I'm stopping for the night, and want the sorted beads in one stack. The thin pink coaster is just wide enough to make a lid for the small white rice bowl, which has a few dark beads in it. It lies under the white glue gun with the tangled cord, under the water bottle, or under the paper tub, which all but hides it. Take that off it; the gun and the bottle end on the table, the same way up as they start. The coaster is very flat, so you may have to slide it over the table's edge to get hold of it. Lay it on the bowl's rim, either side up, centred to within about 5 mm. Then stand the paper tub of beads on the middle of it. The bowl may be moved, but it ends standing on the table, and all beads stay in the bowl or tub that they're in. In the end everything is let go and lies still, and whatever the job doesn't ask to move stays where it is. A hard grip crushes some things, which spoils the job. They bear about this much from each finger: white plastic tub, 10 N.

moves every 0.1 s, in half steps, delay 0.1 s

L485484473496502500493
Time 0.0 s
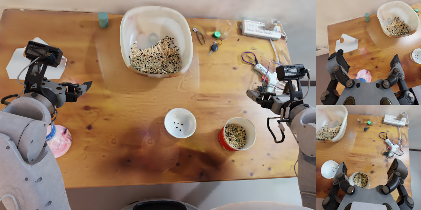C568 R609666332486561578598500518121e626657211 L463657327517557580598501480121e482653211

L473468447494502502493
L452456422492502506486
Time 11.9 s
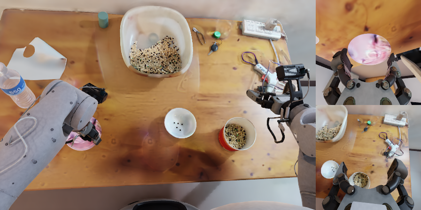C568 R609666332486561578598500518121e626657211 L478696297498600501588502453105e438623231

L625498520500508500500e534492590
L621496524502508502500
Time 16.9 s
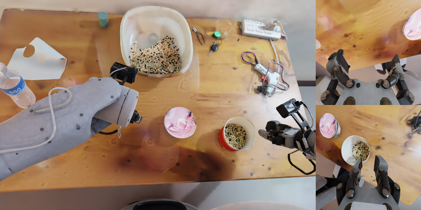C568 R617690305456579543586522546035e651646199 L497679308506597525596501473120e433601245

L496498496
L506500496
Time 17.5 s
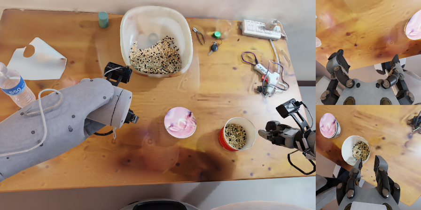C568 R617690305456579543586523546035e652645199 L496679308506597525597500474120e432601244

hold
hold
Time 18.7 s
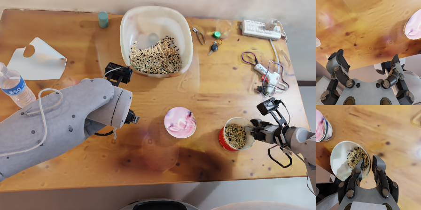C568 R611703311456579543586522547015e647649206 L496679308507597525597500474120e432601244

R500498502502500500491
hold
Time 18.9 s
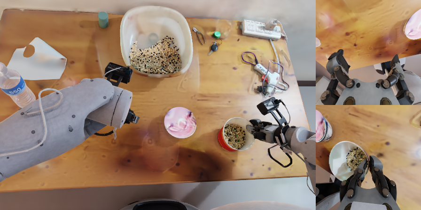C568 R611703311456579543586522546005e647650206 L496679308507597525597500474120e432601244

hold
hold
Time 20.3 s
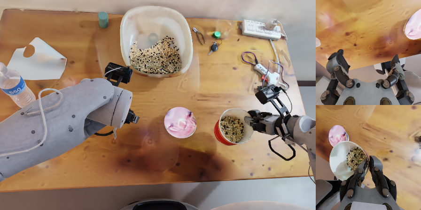C568 R595685314454578542584523550005e646651215 L496679308507597525597500474120e432601244

R407500517500488498500
R417498516500490500500
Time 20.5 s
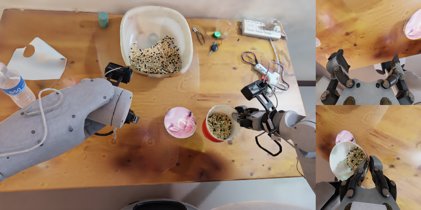C568 R586686316453579540582522553005e644652220 L496679308507597525597500474120e432601244

R433498513500492502500
R445498509e490500536
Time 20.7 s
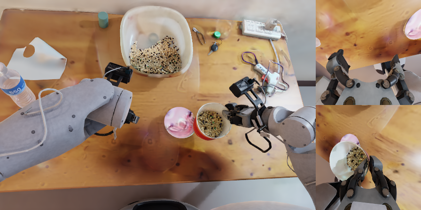C568 R579685317451579538580522556005e642653224 L496679308507597525597500474120e432601244

R472500505e503496524
R492500502
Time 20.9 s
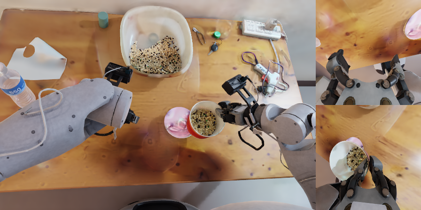C568 R575685318451578538579523556005e641653226 L496679308507597525597500474120e432601244

hold
hold
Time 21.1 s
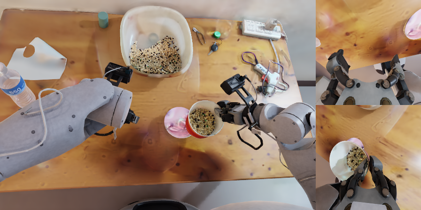C568 R575685318451578538580522556005e641653226 L496679308507597525597500474120e432601244

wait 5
R472502505
R445504509
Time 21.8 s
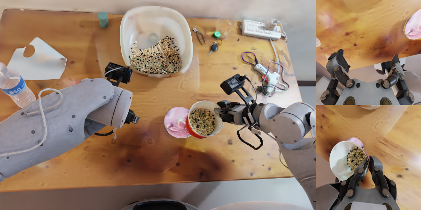C568 R574686319452579538580522556005e640653228 L496679308507597525597500474120e432601244

R427502508
R429502511
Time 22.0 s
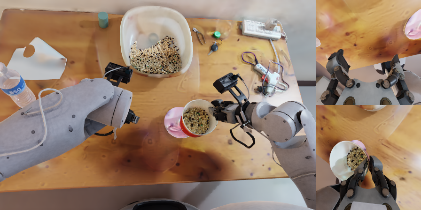C568 R567686320452579538580522556005e637654230 L496679308507597525597500474120e432601244

R450512508e483500525
R468518504e497498516
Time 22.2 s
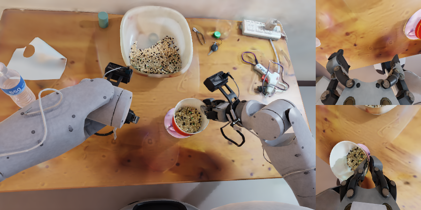C568 R561687321451578538580523556005e634654232 L496679308507597525597500474120e432601244

R490522502
R498520502
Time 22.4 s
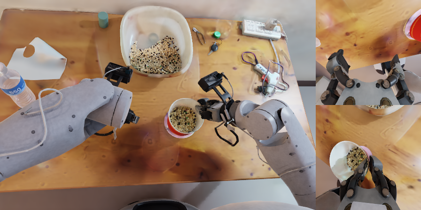C568 R560689321451579538580523556005e634654233 L496679308507597525597500474120e432601244

R500512500
R500504498
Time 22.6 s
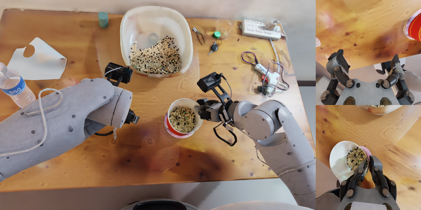C568 R560691321451579538580523556005e634654233 L496679308507597525597500474120e432601244

R498500498500498500525
R498500500500498500525
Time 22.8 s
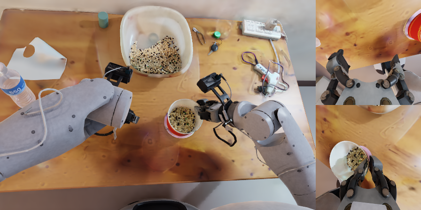C568 R560691321451579538580523556013e634654233 L496679308507597525597500474120e432601244

R500500500500500500516
hold
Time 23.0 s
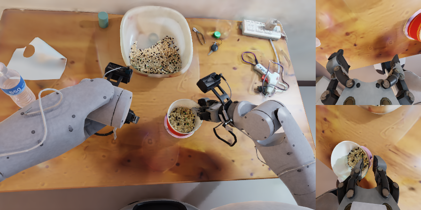C568 R560691321451579538579523556029e634654233 L496679308507597525597500474120e432601244

hold
hold
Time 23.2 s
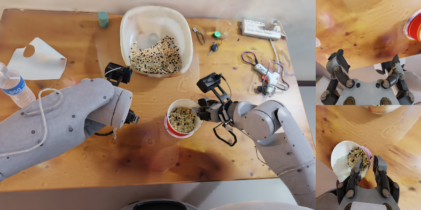C568 R560691321451579538579522556029e634654233 L496679308507597525597500474120e432601244

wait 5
R512480491
R525460481
R539450480
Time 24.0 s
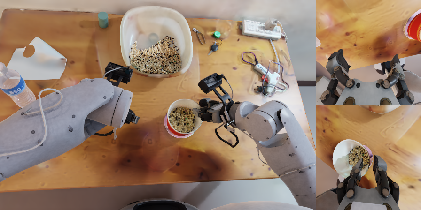C568 R562687319451579537579523556029e636654232 L496679308507597525597500474120e432601244

R547452480
R569460483e567474487
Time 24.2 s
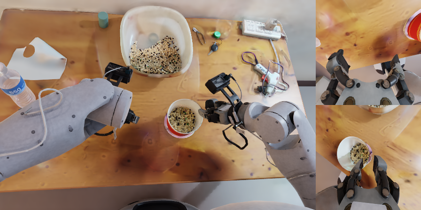C568 R566682316451579537579523557029e640652230 L496679308507597525597500474120e432601244

R587466484e581464482
R595474489
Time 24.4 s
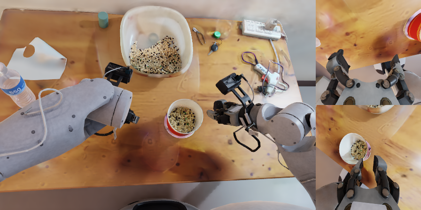C568 R574678315450578537579524556029e647650228 L496679308507597525597500474120e432601244

R585476490
R567484491
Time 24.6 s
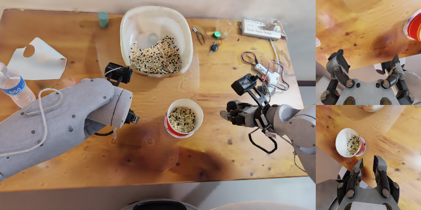C568 R582675313450578537579523557029e653647226 L496679308507597525597500474120e432601244

R554488495e553464489
R528494495e538472498
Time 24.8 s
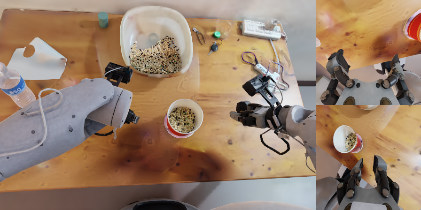C568 R587674313450578537579524556029e657644224 L496679308507597525597500474120e432601244

R516500499
hold
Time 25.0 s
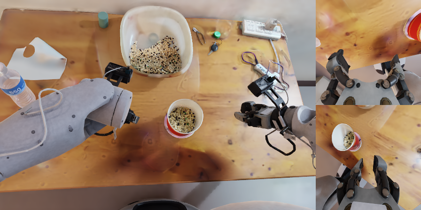C568 R589674313451579538579523556029e659642224 L496679308507597525597500474120e432601244

hold
hold
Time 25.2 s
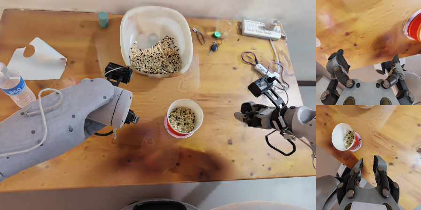C568 R589674313451579538579523556029e659642224 L496679308507597525597500474120e432601244

hold
hold
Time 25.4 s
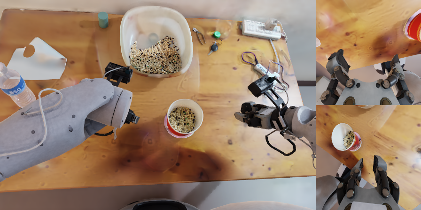C568 R589674313451579538580522556029e659642224 L496679308507597525597500474120e432601244

hold
hold
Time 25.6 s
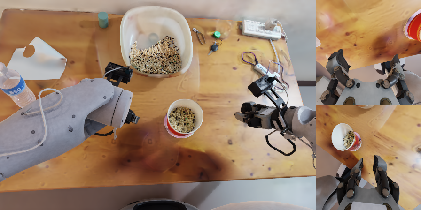C568 R589674313451579538579522556029e660642224 L496679308507597525597500474120e432601244

hold
hold
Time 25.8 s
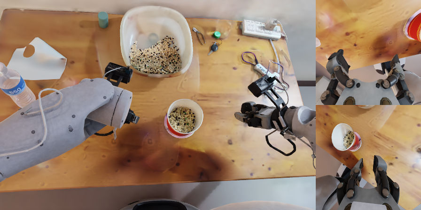C568 R589674313451579538579522556029e660642224 L496679308507597525597500474120e432601244

hold
hold
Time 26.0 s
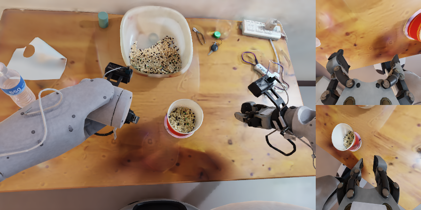C568 R589674313451579538579522556029e660642224 L496679308507597525597500474120e432601244

hold
hold
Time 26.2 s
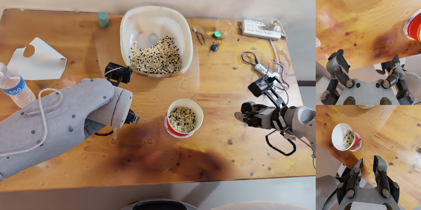C568 R589674313451579538579523556029e660642224 L496679308507597525597500474120e432601244

done
